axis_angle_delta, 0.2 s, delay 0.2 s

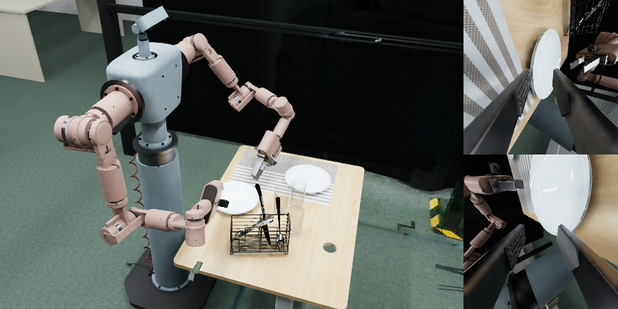R 319 -106 96, -11 87 -47, -14 -48 -86, 45. L 402 109 61, -20 -84 -51, -14 -49 86, 30. Camera 784 -1241 1123, -28 78 -56, 94 34 0

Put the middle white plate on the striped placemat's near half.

right position: 0.0 0.0 0.0; rotation: -0.76 0.52 -0.39 0.1; gripper: 4.5
left position: -1.9 -0.8 -0.2; rotation: 0.01 0.38 -0.93 2.8; gripper: 3.0
